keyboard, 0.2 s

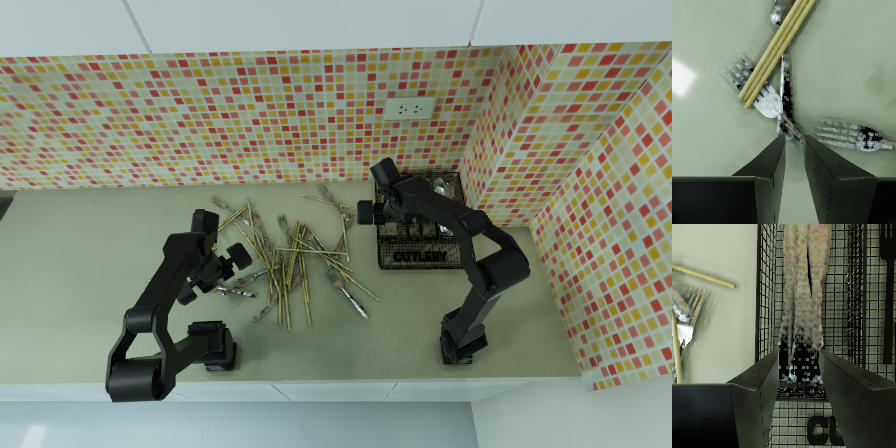R 125 819 534, -2 93 37, 100 2 0, 27. L -323 836 361, -11 99 13, 80 1 60, 12. Camera 896, -2 84 53, 100 3 0

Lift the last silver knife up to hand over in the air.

R> x1 L> a7 f12 w16 e1 l1 z5
